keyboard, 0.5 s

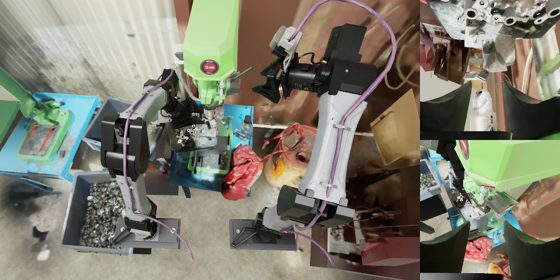R 131 430 412, -79 33 51, 47 -20 86, 52. L -42 718 490, 46 88 11, -15 -5 99, 48. Camera 831, 0 88 48, 100 0 0

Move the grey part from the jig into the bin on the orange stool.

R> f1 L> w1 x1
